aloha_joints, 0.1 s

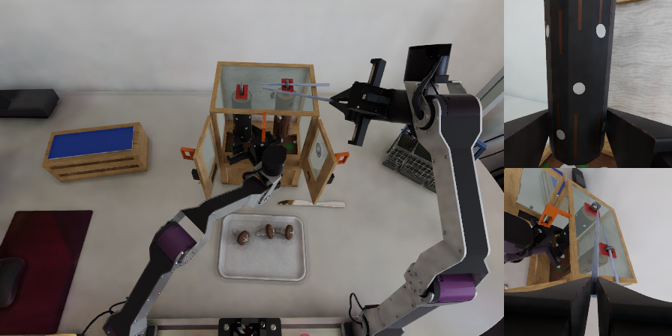R joints 3 101 123 -61 -32 -73, 436 -187 422, 64 54 -55, 73 -21 65, 6. L joints -43 139 101 36 -69 -3, 527 18 216, 89 45 -1, 45 -89 1, 52. Camera 5 1 848, 52 -1 -85, -1 -100 1
[-0.752, 2.428, 1.755, 0.634, -1.207, -0.049, 0.60, 0.051, 1.759, 2.149, -1.063, -0.565, -1.272, 0.07]

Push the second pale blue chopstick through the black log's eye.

[-0.752, 2.428, 1.755, 0.634, -1.207, -0.049, 0.13, 0.073, 1.772, 2.121, -1.023, -0.550, -1.254, 0.00]
